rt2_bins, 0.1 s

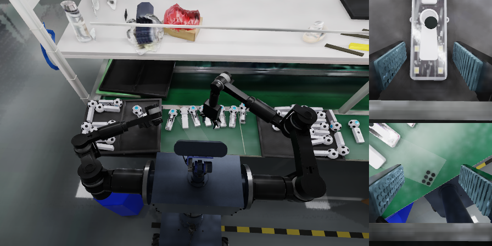R 446 -82 208, 0 0 -100, -56 -83 0, 68. L 510 344 109, 47 40 -79, 64 -77 0, 58. Camera -199 33 1321, 50 3 -86, 5 -100 -1

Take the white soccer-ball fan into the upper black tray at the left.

0 128 128 128 128 128 128 43 128 127 133 128 128 128 48
